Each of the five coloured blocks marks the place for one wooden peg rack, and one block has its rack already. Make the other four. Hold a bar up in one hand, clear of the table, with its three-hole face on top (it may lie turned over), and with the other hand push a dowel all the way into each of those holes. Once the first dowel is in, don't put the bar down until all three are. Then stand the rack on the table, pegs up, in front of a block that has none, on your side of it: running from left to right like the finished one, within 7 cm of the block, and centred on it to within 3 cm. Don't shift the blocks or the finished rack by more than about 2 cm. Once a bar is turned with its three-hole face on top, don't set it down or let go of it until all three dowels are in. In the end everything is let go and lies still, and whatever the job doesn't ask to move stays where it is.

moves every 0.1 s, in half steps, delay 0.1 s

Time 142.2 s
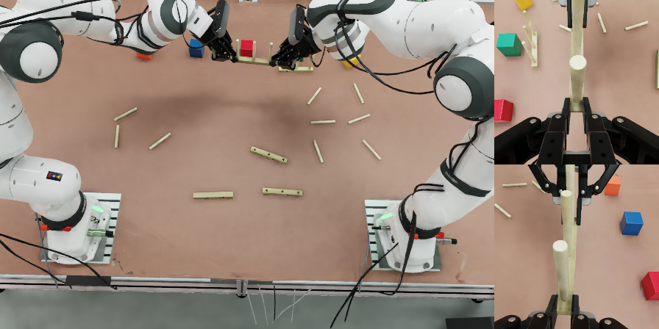C566 R522743450430571508511500599017e612632358 L493743453562578493489500401017e387639374

R500500498500500498523
R502500500500500500514
R506498504
R510498504 L498504498
R530478502 L498504498
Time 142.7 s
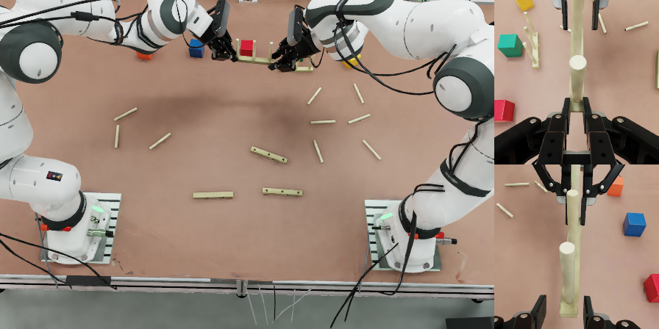C566 R521743449430571507510500600040e612632357 L493742453562578494489501401017e387639374

R550456500
R564452491496508496500
R570452477492516494500
R566478453486526488500
R561502435484534484500
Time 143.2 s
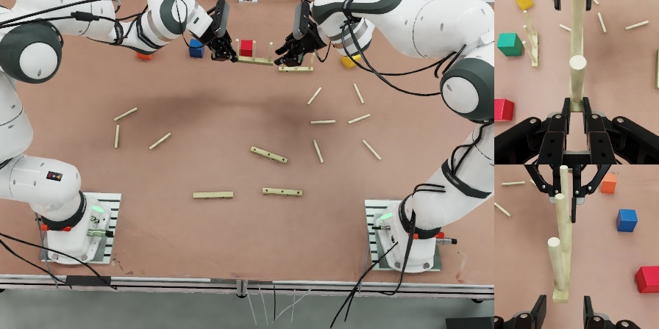C566 R527738450432573508513502599040e615630355 L493742453562578494489501401017e387639374

R555522433484538480500 L496518522500498500490
R547532432486538478500 L490536546500494500490
R539530440488534480500 L489548562498494498490
R537528444488534482500 L491560578500492498490
R539526448488536482500 L499568590500494496490
